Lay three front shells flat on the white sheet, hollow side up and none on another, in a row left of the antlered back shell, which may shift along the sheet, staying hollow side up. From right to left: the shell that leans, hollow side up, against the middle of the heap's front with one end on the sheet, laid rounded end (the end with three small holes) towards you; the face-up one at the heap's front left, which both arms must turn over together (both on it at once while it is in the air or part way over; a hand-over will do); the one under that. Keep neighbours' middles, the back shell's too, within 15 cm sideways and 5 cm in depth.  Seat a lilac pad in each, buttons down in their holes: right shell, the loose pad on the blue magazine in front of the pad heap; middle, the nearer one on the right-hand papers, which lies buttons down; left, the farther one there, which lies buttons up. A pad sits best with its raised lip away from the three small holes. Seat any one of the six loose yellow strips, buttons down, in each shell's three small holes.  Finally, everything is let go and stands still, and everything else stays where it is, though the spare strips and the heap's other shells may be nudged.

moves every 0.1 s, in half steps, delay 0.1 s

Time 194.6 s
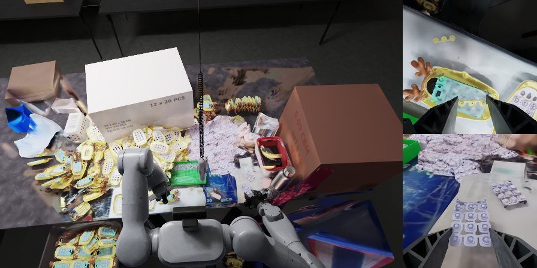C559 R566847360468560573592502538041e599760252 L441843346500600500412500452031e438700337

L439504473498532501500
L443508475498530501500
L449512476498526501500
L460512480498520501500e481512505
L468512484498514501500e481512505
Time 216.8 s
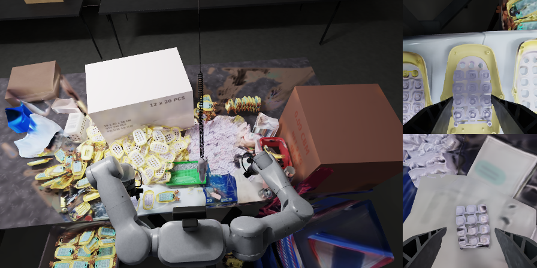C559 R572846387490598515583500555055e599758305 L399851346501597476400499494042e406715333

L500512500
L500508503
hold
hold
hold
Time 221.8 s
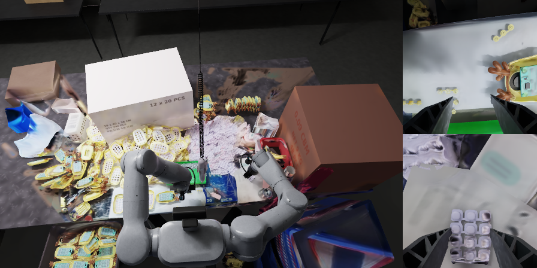C559 R572853387489599507578504562041e595757313 L473845355500600504400500499042e439711341

R500480507e506480505 L525508503503500500500e533502500
R499482508e505478506 L522506503e534498499
R503482510 L515504503
R500484510 L512502506504502499500
R500486507 L514502505
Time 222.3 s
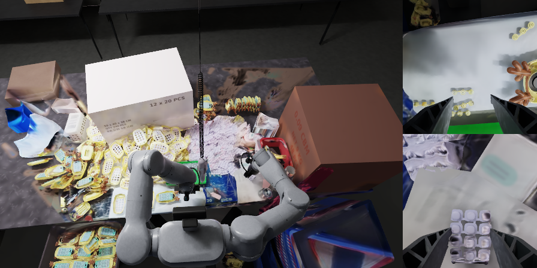C559 R572850387489599507578504562041e596754314 L478846356499600506400499499042e445712341

R502486506 L514504499
R500486507 L516504501e524498499
R499488506 L511504501e525496496
R499492506 L505500504
R499492506
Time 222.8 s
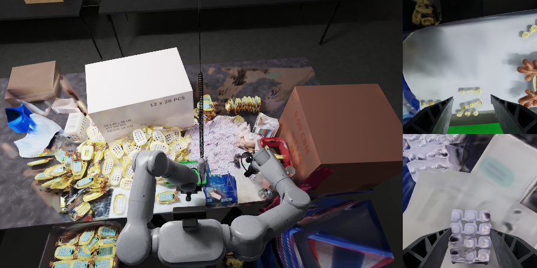C559 R572848387489599507578504562041e597753313 L481847356500600507400500500042e448712341

R499494506
R499494506
R501494504
R500496503
hold
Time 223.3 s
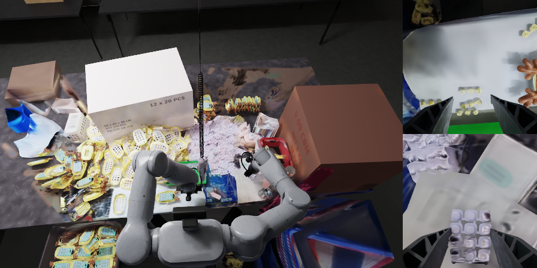C559 R572848388489599508578504562041e597753313 L481847356500600507400500500042e449712341

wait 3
L500522500500496500500
L500542500500494500500
L499534496
L499522496
L500520500
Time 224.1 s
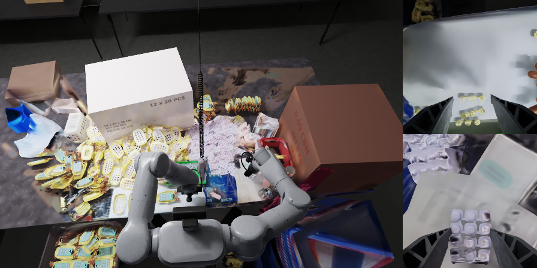C559 R572848388489599508578504562041e597753313 L481852356500600507400500497042e450717342

L497516500500500500494
L499508498500500500494e510502500
L497502500500498500488e510498497
L498500501501500502488
L497500502501500502490
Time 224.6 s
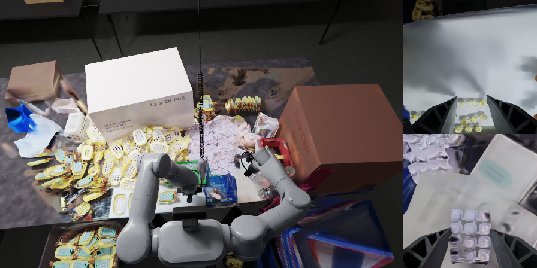C559 R572848388489599508578504562041e597753313 L481854356500600507400500497032e451718342

L498500501500500500492
L498500501500500500494
L500500500500500500494
L499470498500500500504
L499440498
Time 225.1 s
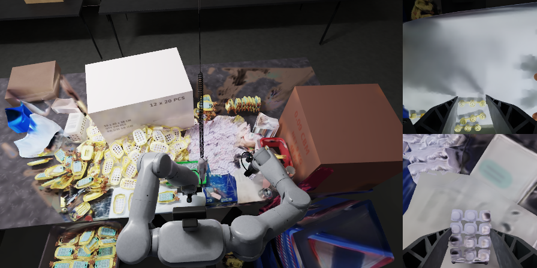C559 R572848388489599508578504562041e597753313 L481853356500600507400500497031e451717342

L501454502
L502484503
hold
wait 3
L473492491
L444486483
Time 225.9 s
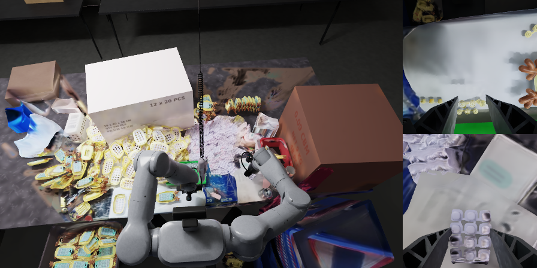C559 R572848388489599508578504562041e597753313 L480847356500600507400500497031e449711340

L429482483
L431486482
L429490483
L429492483
L429494483
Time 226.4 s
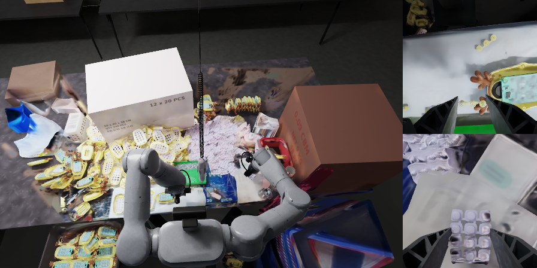C559 R572848388489599508578504562041e597753313 L464844351500600507400500497031e441705339

L428496482
L430498481
L430498481500496500500
L428498482e451494489
L428498482e451494489
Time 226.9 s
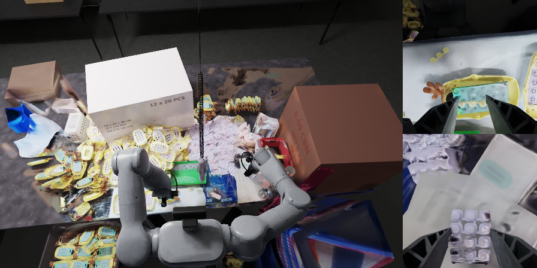C559 R572848388489599508578504562041e597753313 L447843347500600507400500497031e432702337

L431500482
L430500481
L430500481
L430500481
L428500482
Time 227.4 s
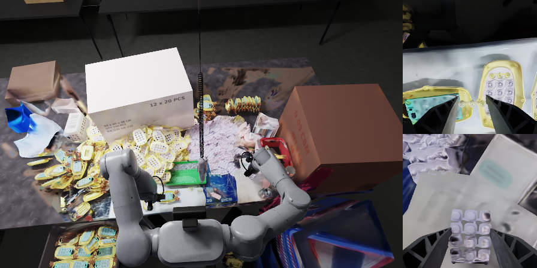C559 R572848388489599508578504562041e597753313 L430843342500600507400501497031e423701334

L430500481
L430506481e459504486
L431510482e457510487
L435510484501496502500
L459506489
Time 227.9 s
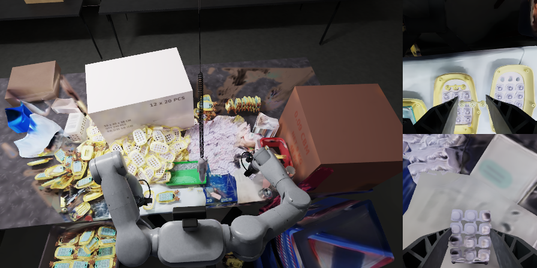C559 R572848388489599508578504562041e597753313 L413844338500600507400500496031e414701332

L468510492
L470512493
L467512490
L474510492
L479508496
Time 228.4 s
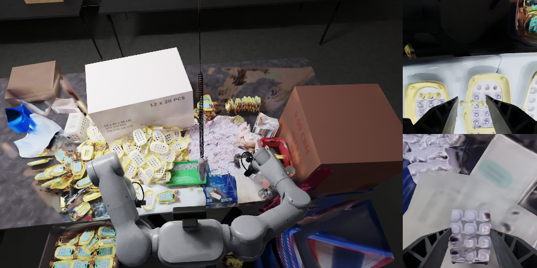C559 R572848388489599508578504562041e597753313 L405847335499600507400500495031e411704331

L484506495
L486506495
L488506497
L488506497
L488504497
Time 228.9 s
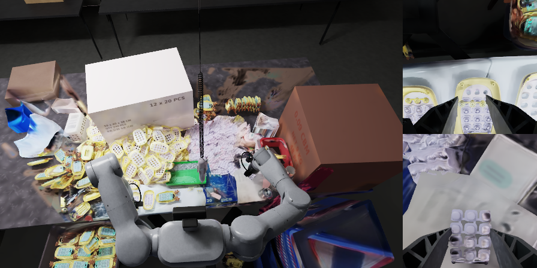C559 R572848388489599508578504562041e597753313 L401848334499600507400500495031e409705331

L490504497
L494502499
hold
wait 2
L498508501
L498514501500498500500
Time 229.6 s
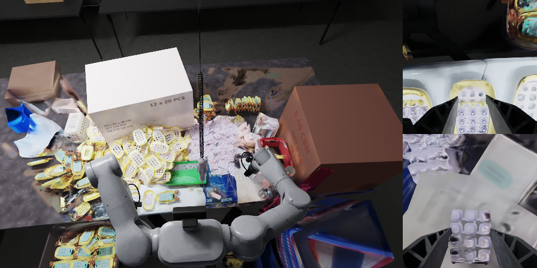C559 R572848388489599508578504562041e597753313 L399849334499600507400500495031e408706331

L501516502
L501514502
L500512503
L500512503
L501512502
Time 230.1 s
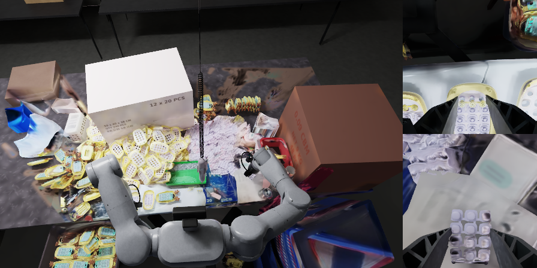C559 R572848388489599508578504562041e597753313 L399852334499600507400500494031e408709332

L500508500
hold
Le491500494
Le491500494
hold
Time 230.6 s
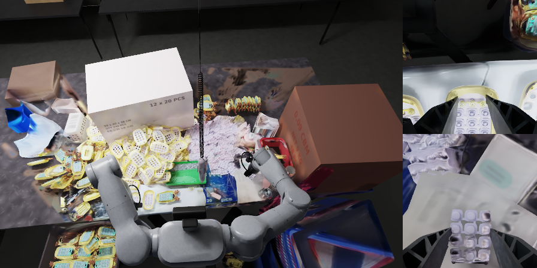C559 R572848388489599508578504562041e597753313 L399853334499600507400500494031e407711332

hold
hold
L501500502500498500514
hold
hold
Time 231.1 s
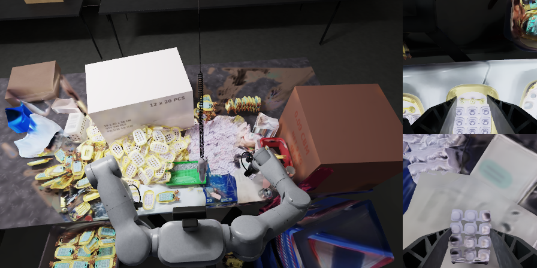C559 R572848388489599508578504562041e597753313 L399853335499600507400500494034e406711331

L500502497499500498496
hold
hold
hold
hold
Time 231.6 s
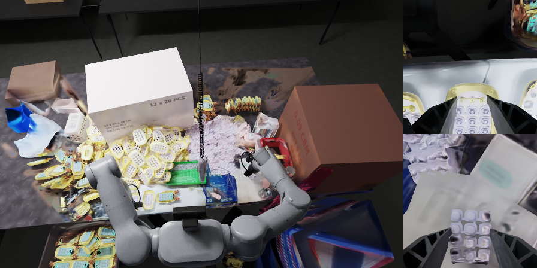C559 R572848388489599508578504562041e597753313 L399853335500600507400500493033e406710331

hold
L500492500493500500500
L500484503484500499500
L499486511492502499494
L498494514500502500494
L501498504500500500488
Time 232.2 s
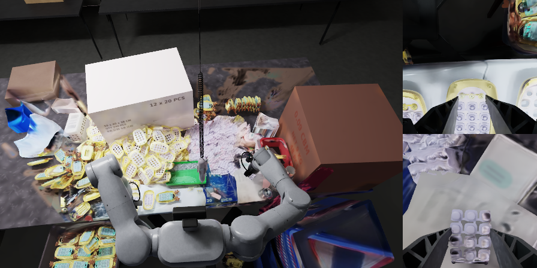C559 R572848388489599508578504562041e597753313 L399852334500600500400500494029e408709332

L500498503500500500490
L500498503501500502494
hold
hold
hold
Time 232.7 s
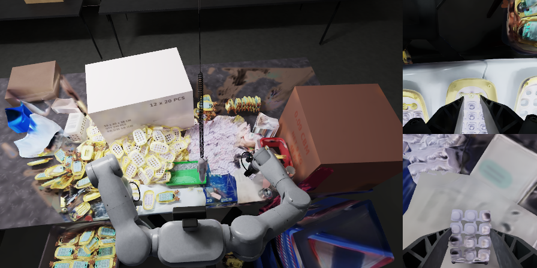C559 R572848388489599508578504562041e597753313 L399851335500600500400500494018e408709332

hold
L500504500
L500508500
L500510500
L500512500
L499508498
L499504498
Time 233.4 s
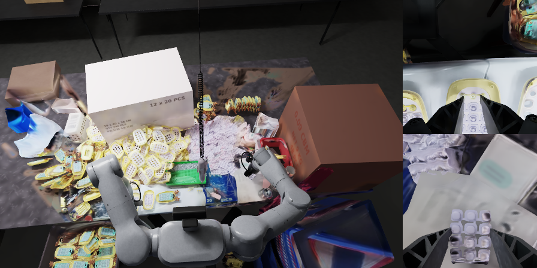C559 R572848388489599508578504562041e597753313 L400853335500600500400500494018e408710332

hold
hold
L497476500
L497452500
L498464501
L500488500
